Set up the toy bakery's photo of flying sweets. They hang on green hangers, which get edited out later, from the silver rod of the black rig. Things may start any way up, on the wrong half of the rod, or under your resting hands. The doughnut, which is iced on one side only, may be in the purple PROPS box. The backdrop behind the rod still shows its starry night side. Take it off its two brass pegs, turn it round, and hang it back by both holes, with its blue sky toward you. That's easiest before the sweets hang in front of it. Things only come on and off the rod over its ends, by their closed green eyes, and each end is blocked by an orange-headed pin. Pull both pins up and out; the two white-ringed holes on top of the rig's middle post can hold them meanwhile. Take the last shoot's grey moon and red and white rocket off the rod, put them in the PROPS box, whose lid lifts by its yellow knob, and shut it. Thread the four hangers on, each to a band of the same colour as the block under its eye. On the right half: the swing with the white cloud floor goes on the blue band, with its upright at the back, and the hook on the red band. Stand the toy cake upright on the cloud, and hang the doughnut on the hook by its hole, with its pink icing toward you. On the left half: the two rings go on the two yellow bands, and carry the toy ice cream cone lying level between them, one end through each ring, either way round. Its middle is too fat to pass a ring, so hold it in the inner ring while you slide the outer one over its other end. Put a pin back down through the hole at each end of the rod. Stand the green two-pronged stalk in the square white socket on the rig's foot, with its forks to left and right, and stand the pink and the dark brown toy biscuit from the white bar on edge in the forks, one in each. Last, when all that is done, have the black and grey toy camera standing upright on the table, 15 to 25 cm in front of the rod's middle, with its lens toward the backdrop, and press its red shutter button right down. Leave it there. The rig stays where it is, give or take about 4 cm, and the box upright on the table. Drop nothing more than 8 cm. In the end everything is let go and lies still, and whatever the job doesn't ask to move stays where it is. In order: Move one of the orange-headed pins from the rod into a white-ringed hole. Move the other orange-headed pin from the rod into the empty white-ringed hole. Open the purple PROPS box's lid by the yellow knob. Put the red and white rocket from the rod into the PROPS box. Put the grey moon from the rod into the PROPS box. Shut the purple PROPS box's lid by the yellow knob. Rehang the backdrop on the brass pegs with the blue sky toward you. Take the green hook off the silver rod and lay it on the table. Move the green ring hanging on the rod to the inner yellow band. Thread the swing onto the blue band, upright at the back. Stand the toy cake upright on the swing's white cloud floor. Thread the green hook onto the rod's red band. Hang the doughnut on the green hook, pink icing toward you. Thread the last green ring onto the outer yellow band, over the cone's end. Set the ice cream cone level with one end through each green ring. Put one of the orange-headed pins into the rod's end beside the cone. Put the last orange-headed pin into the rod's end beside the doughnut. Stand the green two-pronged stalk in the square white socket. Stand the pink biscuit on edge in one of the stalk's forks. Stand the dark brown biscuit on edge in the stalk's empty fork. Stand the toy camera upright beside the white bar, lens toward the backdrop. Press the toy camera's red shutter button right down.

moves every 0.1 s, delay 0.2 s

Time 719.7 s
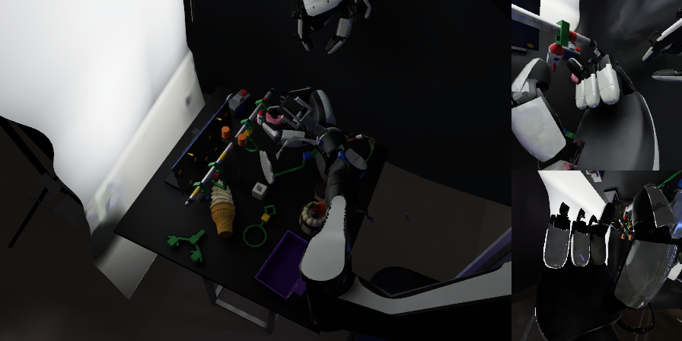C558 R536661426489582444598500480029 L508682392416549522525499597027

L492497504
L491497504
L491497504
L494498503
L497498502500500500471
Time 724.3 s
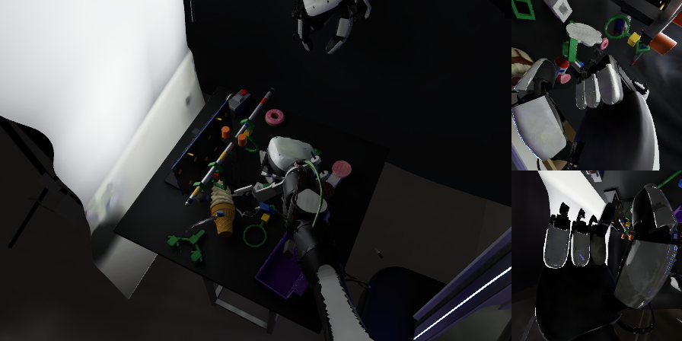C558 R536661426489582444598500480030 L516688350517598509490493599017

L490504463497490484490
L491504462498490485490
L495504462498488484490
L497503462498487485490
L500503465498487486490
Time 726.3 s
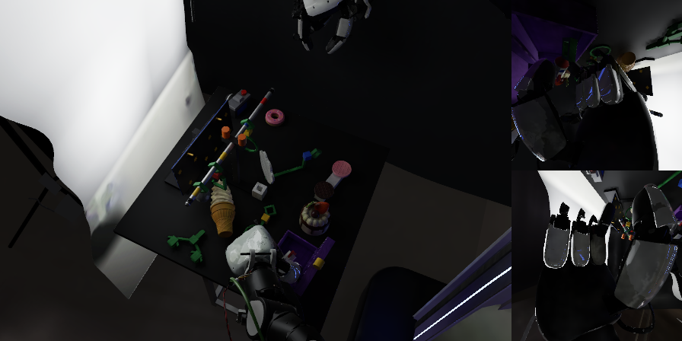C558 R536661426489582444598500480030 L515700315569565532442524578017

hold
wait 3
L500501499500500500519
L500501499500500500519
L500500500500500500516
L500500500500500500509
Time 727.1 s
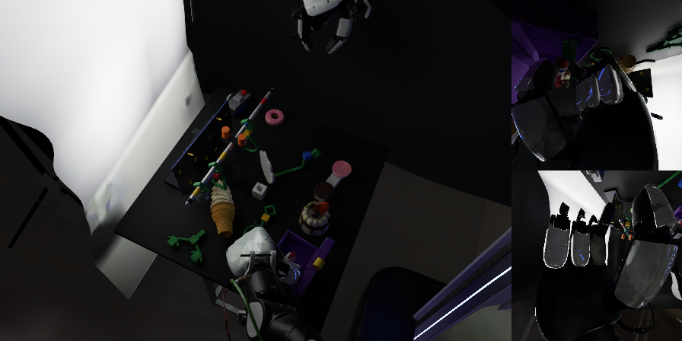C558 R536661426489582444598500480030 L515702315570564532442525578020

L500500500500500500507
L500500500500500500506
L500500500500500500505
hold
L496490500
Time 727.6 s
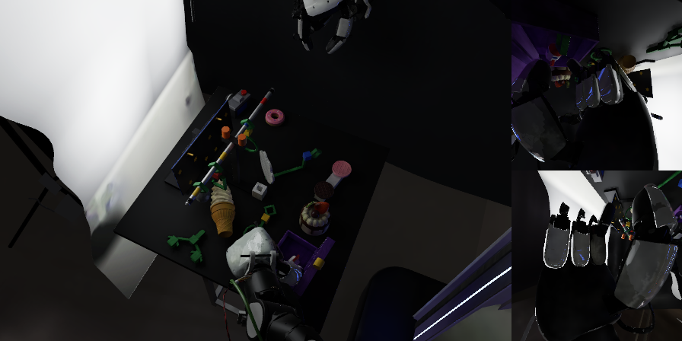C558 R536661426489582444598500480030 L515702315570564532442525578027

L493480500
L487474499
L484474498500499504500
L488484498500499504500
L493493498
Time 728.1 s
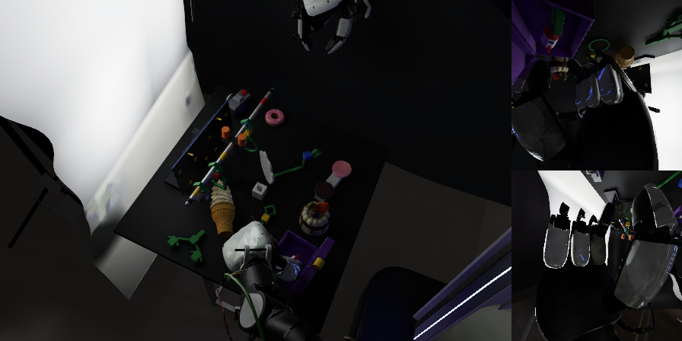C558 R536661426489582444598500480030 L514695315571563532443526578028

L499498499
hold
hold
hold
hold
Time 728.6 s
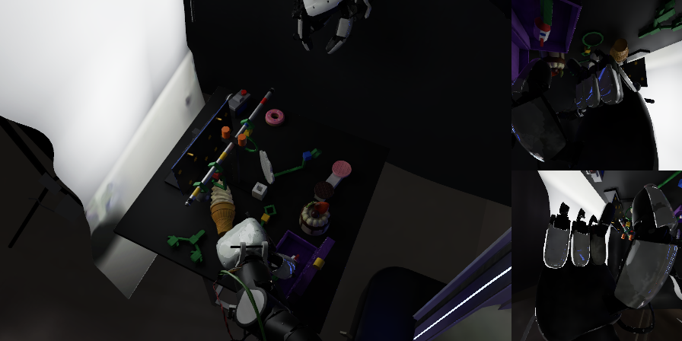C558 R536661426489582444598500480030 L511693315569565532441524577028

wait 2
L485496502505498499505
L471493504509496499505
L461493503511494499500
L475497501506496499500
L476497502507496499507
L471495504511495499507
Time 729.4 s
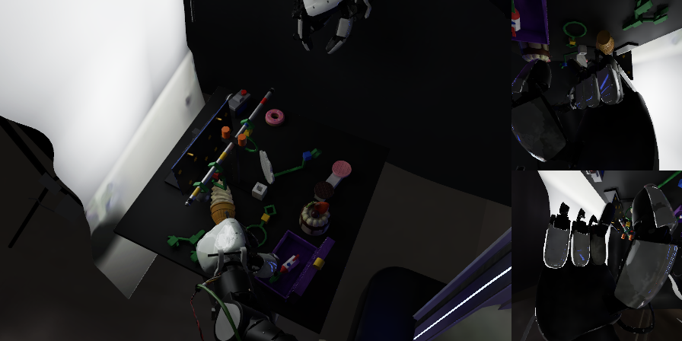C558 R536661426489582444598500480030 L501689316567560543437516576028

L467495504512494500506
L465496502511493501508
L465495504513493500508
L471497504511494500507
L470498504512494501508
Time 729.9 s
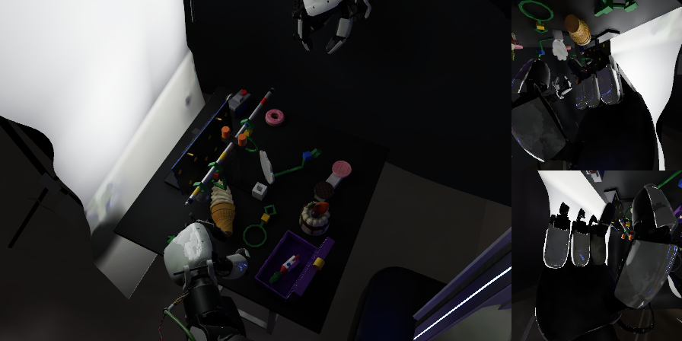C558 R536661426489582444598500480030 L487685318562550560429503571032

L468496506514493501507
L477499505510494501506
L483500512510495501506
L486499519511496501505
L487499521511496501505
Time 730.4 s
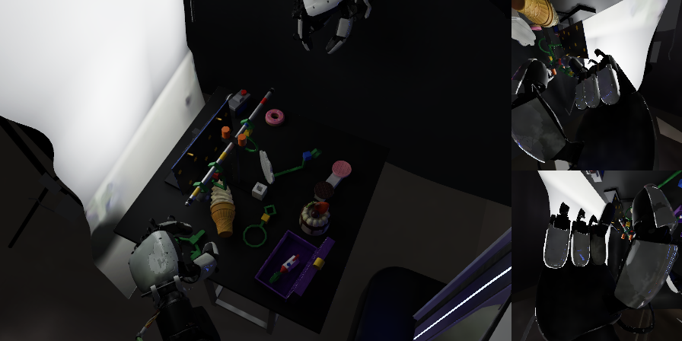C558 R536661426489582444598500480030 L472682320553537576421488561037

L493501514507498500500
L499499513507499500500
L501497513507499501500
L502497513506499501500
L503498512505500500500
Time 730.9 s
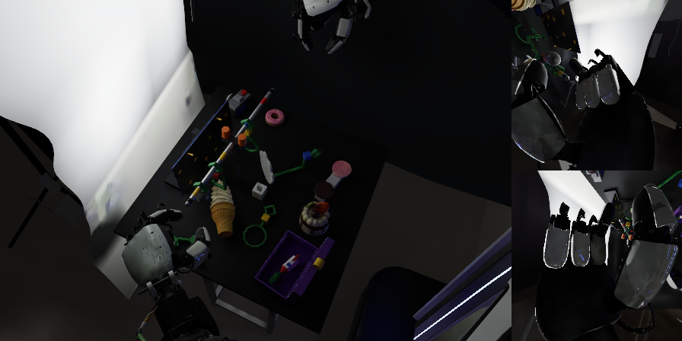C558 R536661426489582444598500480030 L468681326549526583419478554038

L502497510505500500500
L502498509505500500500
L502498509505499500500
L501498509504499500500
L502499507
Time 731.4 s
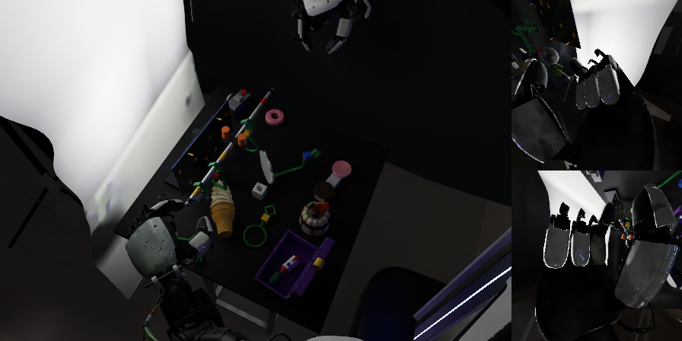C558 R536661426489582444598500480030 L469679331547520586418473551038

L502500504
L501500502
hold
hold
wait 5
L503501506
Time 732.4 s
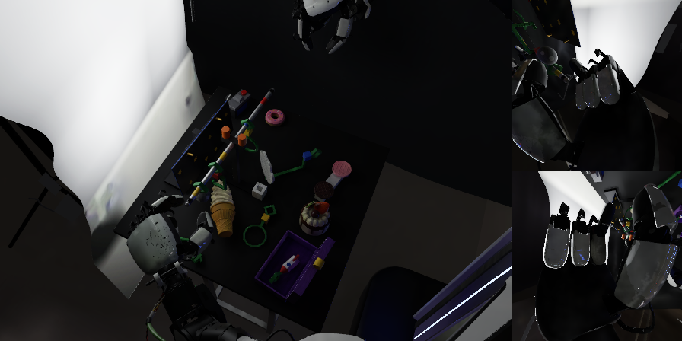C558 R536661426489582444598500480030 L469678333547517587418472550038

L506503512
L509503515
L509503513
L507502511501501500500
L504501506
L503501505
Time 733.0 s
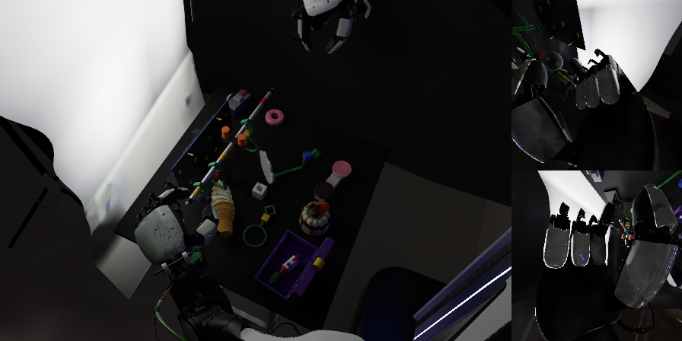C558 R536661426489582444598500480030 L471679338547517587418471550038

L503501506
L504501507
L505502508
L504502506
L503501504500500499460
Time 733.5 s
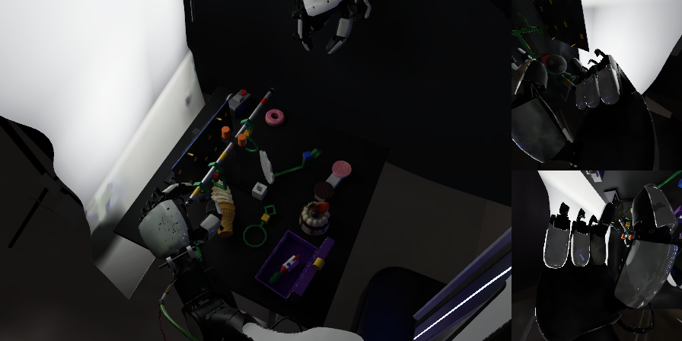C558 R536661426489582444598500480030 L473680340547517587419470550038

L501501501500500499460
L500500500500500499475
L500500500500500500475
L500500500500500500475
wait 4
L493498488500499500490
L485496476501498500490
L482499471
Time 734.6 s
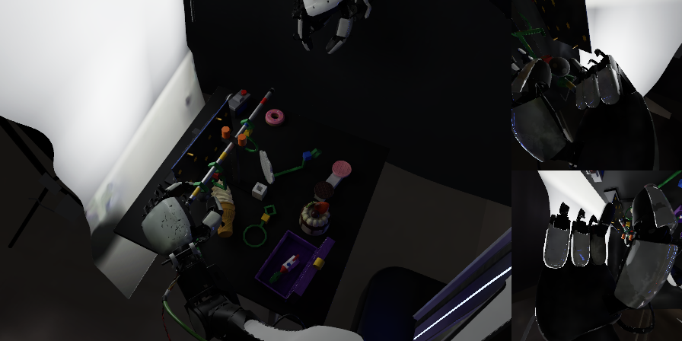C558 R536661426489582444598500480030 L474680342547517587419471550028

L482501470
L483501471
L483501471
L491501471495505505490
L500502471490511508490
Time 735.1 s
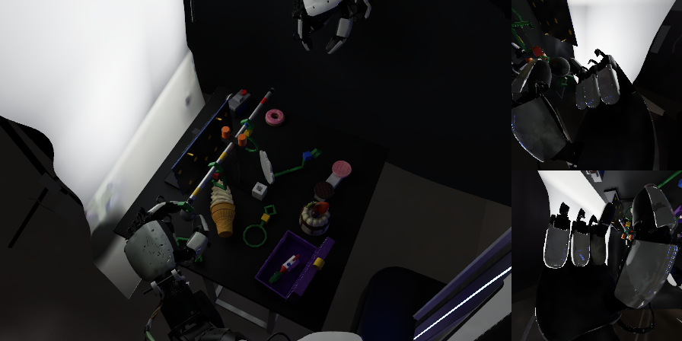C558 R536661426489582444598500480030 L467679329546514588417471548028

L513502478489515509490
L520501483489516509490
L529501488491516507490
L533501492492516506490
L522499496495510504490
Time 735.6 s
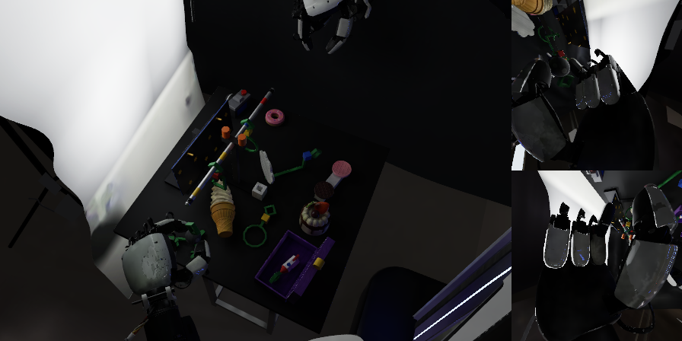C558 R536661426489582444598500480030 L472681319561532572433472569028

L523499497495511504490
L529502497493514505490
L522501498495510504490
L521501499495510504490
L526504497492513505490
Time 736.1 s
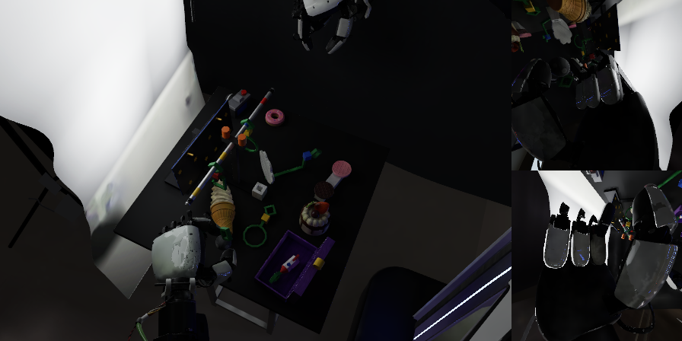C558 R536661426489582444598500480030 L486683318572545553453476585028

L529506498491516506490
L529506501491517505490
L525507503492518504490
L522508505492518504490
L517510507492518504490
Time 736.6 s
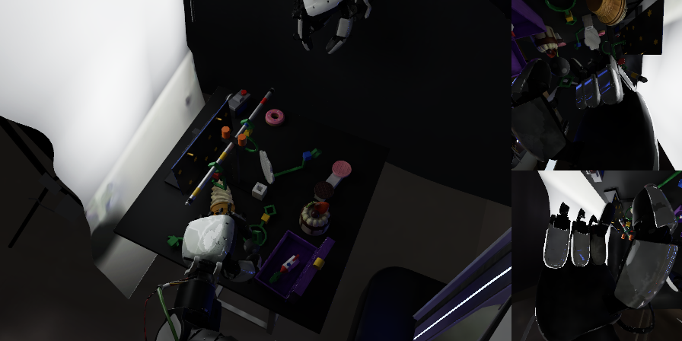C558 R536661426489582444598500480030 L499687317578557525478487597028

L515511509493518503490
L513511510492518503490
L514510510491518502490
L516507511491519503490
L518505510491519503490
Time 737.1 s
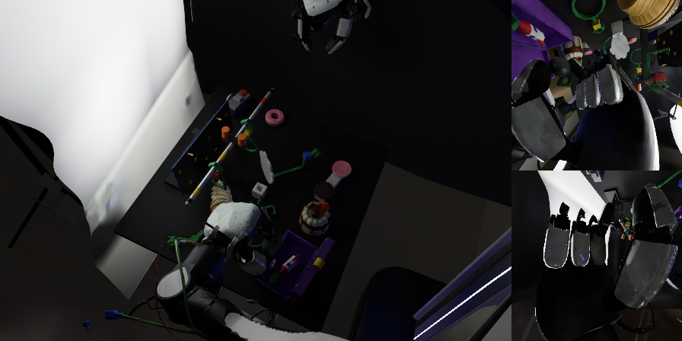C558 R536661426489582444598500480030 L507692319578563491509503600028

L516502508491519504490
L514502506491518505490
L510505505493515504490
L506508505494511503490
L503513503496506502490
